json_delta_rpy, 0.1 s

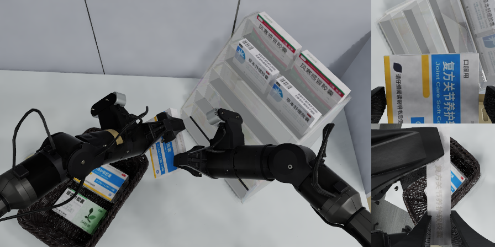R 249 -25 291, 27 74 -62, 27 -67 -69, 18. L 311 19 287, 52 -60 -61, 1 -70 71, 95. Camera -20 -7 897, 50 -3 -86, 1 -100 4

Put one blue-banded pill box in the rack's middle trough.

{"right": {"position": {"x": 4.3, "y": -5.1, "z": -3.1}, "rotation": {"roll": -0.5, "pitch": -0.3, "yaw": 0.1}, "grip": 0.15}, "left": {"position": {"x": -2.5, "y": 2.7, "z": 3.2}}}
